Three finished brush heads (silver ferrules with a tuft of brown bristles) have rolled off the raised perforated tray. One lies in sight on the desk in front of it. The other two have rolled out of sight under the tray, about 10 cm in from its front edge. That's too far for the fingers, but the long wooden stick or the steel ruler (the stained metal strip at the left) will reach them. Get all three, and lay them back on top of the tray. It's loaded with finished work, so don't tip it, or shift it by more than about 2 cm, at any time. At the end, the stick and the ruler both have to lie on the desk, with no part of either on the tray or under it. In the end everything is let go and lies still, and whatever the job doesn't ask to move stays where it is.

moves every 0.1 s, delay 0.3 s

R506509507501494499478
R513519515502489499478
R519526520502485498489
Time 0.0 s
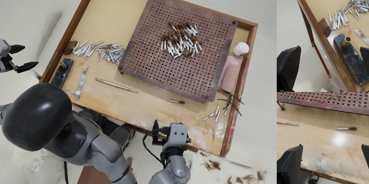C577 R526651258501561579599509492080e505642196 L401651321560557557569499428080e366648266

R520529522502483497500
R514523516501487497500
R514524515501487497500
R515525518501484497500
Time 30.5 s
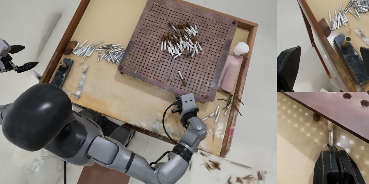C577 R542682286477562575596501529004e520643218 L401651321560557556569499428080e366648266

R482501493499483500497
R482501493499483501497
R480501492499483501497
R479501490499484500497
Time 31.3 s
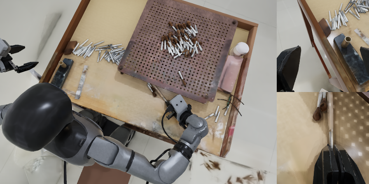C577 R530683281451564559577501564004e521643219 L401651321560557556569499428080e366648266

R488498497
R489498497
R490498497
R491498498
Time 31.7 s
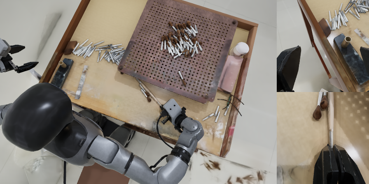C577 R524683277449565555574501567004e520640216 L401651321560557556569499428080e366648266

R491498498
R491498497
R491497497
R494497499
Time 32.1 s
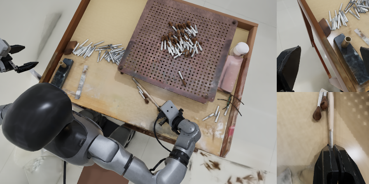C577 R522683276448565555574501568004e519638214 L401651321560557556569499428080e366648266

R497497501
R498498502
R498498502
R499498501
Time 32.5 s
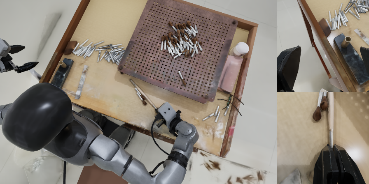C577 R520683274448566555573501568004e518636212 L401651321560557556569499428080e366648266

R499498501
hold
hold
hold
hold
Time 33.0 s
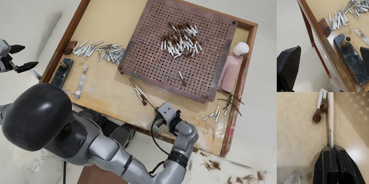C577 R519682275448565556574501568004e518636212 L401651321560557556569499428080e366648266

hold
Re498513496
Re495528493
Re493538494
R501502498498499497497e492539499
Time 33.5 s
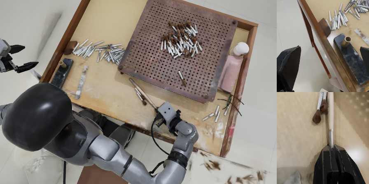C577 R519682275447564556574502567004e518637212 L401651321560557556569499428080e366648266

Re491542503
hold
R502500500
hold
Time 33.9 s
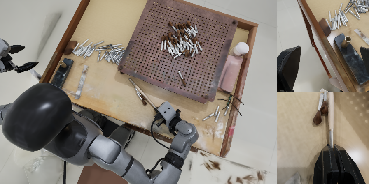C577 R519682275447564555573501569004e516647211 L401651321560557556569499428080e366648266

hold
hold
hold
hold
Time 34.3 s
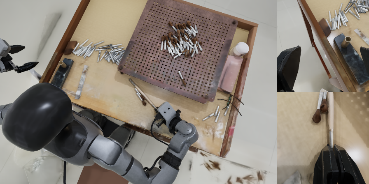C577 R519682275447565555573501568004e515652211 L401651321560557556569499428080e366648266

hold
hold
hold
hold
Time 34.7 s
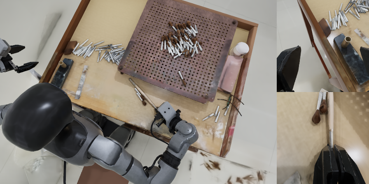C577 R519682275447565555573501568004e515653211 L401651321560557556569499428080e366648266

R502491499502500503497
R505481498505500505497
R497482493505501505497
R486487490504501503497e493485481
R473494485e486483473
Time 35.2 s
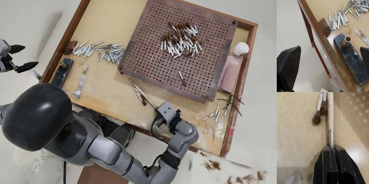C577 R519681275446563556573502568004e514653211 L401651321560557556569499428080e366648266

R467494486
R469493490504499500497
R478501493501500498497
R485509495498500497497
